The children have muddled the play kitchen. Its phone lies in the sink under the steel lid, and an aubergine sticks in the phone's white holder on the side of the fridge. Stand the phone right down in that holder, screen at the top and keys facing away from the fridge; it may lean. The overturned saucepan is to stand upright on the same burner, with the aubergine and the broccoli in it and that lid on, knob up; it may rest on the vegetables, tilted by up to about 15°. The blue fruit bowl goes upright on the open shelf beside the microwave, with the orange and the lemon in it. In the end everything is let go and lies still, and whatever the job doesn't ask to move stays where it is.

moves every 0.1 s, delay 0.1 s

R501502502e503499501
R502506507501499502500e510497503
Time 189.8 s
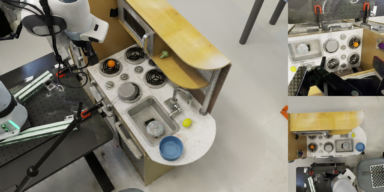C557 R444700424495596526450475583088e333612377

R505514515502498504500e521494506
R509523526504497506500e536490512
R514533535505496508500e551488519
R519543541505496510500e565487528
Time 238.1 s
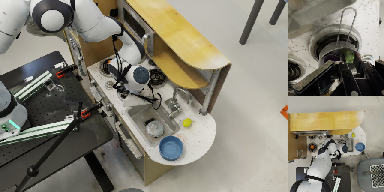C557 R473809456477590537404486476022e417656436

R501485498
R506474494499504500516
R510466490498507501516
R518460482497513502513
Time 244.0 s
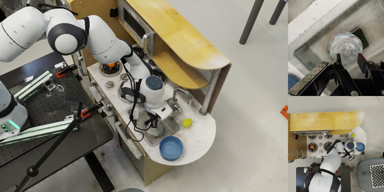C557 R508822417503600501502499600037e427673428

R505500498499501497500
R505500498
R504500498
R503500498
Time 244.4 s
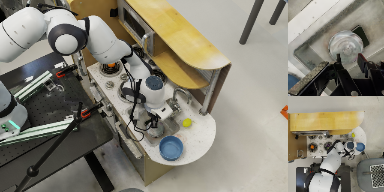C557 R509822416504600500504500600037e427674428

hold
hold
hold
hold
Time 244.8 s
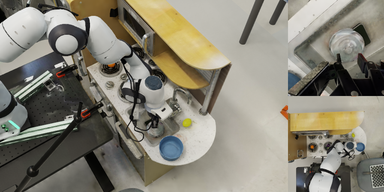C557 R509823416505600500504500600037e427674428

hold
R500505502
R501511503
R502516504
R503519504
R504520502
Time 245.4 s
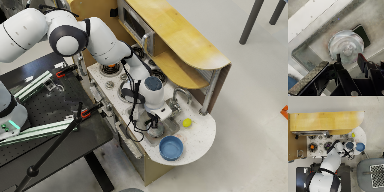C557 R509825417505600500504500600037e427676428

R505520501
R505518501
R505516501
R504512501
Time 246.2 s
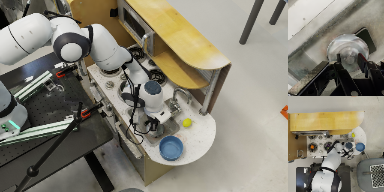C557 R509833417505600499504501600037e428683427

R501500501
R501500501501500500462
R500499501501500500462
R501500501501500500465
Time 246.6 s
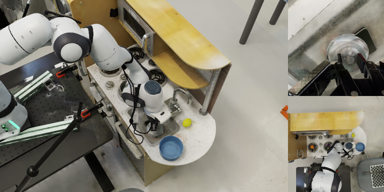C557 R509833417505600499504500600030e428683427

R501500501500500500475
R501492501500501500482
R500483501500503500482
R500468500500506500482
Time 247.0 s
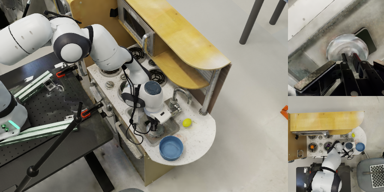C557 R509833417505600500504500600018e428682427

R498453500500508500490
R494436499500510501490
R488425500500511502490
R482420502501512504490
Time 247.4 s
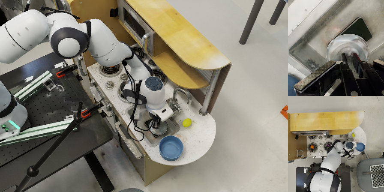C557 R513823416509600499512500599018e427676428

R477419504501513504490
R468432513502515505490
R461445521502516505490
R454466531501516505490
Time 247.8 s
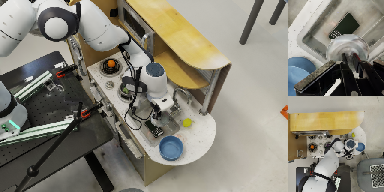C557 R513803418509600498524500597018e421661432

R451481536501515504490
R453490535500514504490
R456494535500514503490
R460494533500514502490
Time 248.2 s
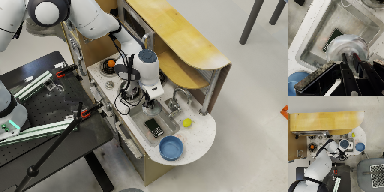C557 R502798430506600498538500593018e414654439

R464493532501514501490
R465492532501514500490
R465491532500514500490
R467491530500513500490
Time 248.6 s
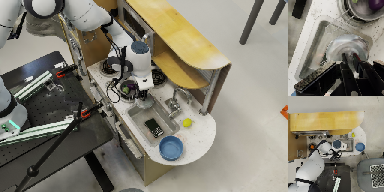C557 R494800441505600497549500587018e408653445

R474491521500510500490
R477491517500509500490
R480491512501509500490
R481491511501508500490
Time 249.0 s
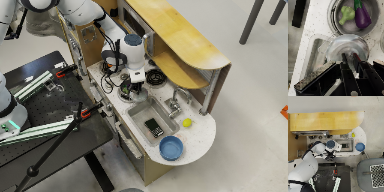C557 R487800450505600496557500582018e403653450

R482490510501507500490
R484490509501506501490
R485490507500505501490
R486490506501505501490
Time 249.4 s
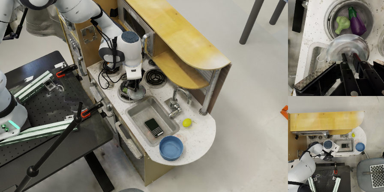C557 R484800454505600496562500579018e400652452

R486491506501504501490
R486491506501504501490
R486491505501504501490
R488491503501503501490
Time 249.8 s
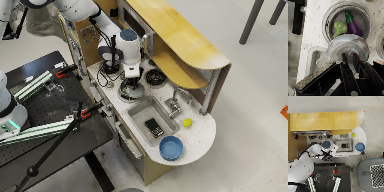C557 R483800456505600496564500577018e399652453

R489491500
R491491498
R491490498
R492490498
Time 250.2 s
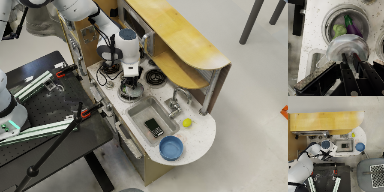C557 R482800457505600496565500576018e398652454

R491490498
R492491499
R493493500
R495496500
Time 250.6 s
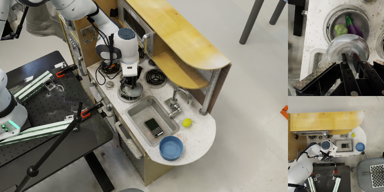C557 R481798456505600496566500575018e397651454

R497499500
hold
R500502500
R501502500
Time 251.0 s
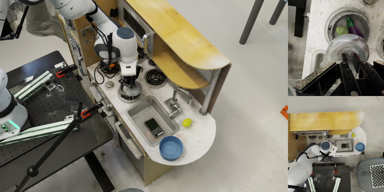C557 R479797456504600497566500575018e396649453

R502502501
R502502501
R502501501
R503501501
R503501501
R503501501
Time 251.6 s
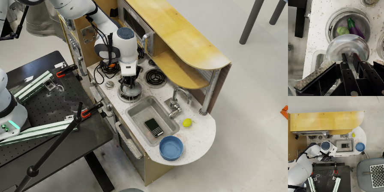C557 R479797456504600497566500575018e396649453

R503501501
R502502501
R502502500
R502502499
R501502499
R501502499
R497504506
R493506513
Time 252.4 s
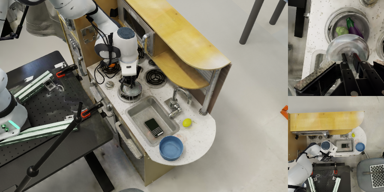C557 R479797456504600497566500575018e396649453

R487509521
R483511527
R485516523
R490519516
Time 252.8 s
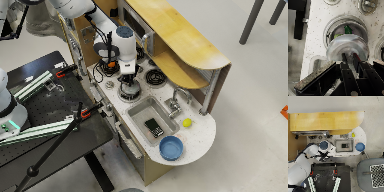C557 R476800461503600498565500576018e395651455

R496519507499502498490
R501517502499502498490
R503512501499502497490
R504507502499502497490
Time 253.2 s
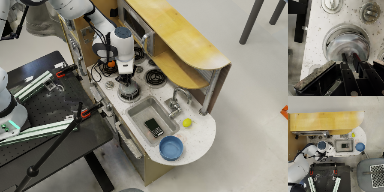C557 R473804464501600497565502576018e395654457

R504503502500502497490
R504501502500502497490
R503501502500502497490
R503502502500502497490
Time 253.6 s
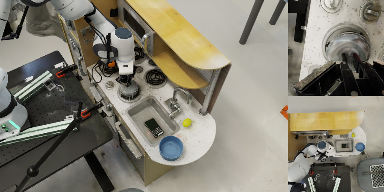C557 R474805464501600497565502576018e395655458

R502501502500502497522
R501501501500502498522
R499492499500501499540
R499483498499500500540
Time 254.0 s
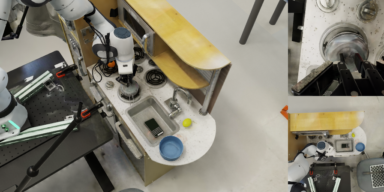C557 R475806465504600497566500575031e395655458

R504475488500501500537
R508467479500502500528
R511472468501503500519
R511480459502503501510
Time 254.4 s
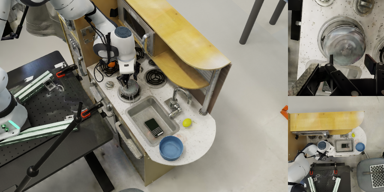C557 R479802462507600497568498573067e396654456

R510488456502503502500
R512492454502503501500
R513494456503503500500
R513495460504502500500
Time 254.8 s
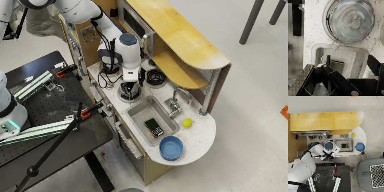C557 R485800449507600497572497569073e401652452

R513497462504502499500
R515497463504502499500
R517498465504502499500
R520503467504502499500
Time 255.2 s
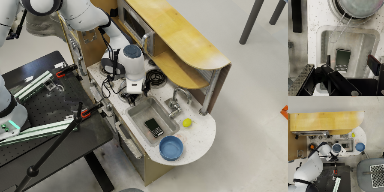C557 R490801435508600499576495565073e407653446

R522510469504503500500
R519512477503502500500
R517524485502501502500
R515535493502501503500
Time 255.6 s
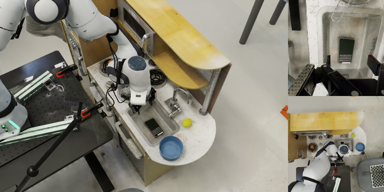C557 R496803424508600501579493561073e413655440

R512535499502500503500
R510541504501500505500
R509543506501500505500
R510542509502501506500
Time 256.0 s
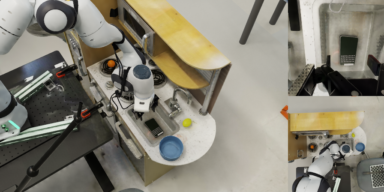C557 R499813422506600501580494559073e418664439

R509534508502501505500
R508529507501501504500
R508524506501500504500
R506520506501500504500
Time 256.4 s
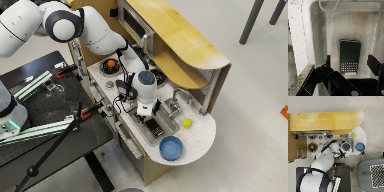C557 R500824424503600501582497558073e421674439

R506517506501500504500
R505514505501500504500
R504511504501500504500
R503510503501499504500
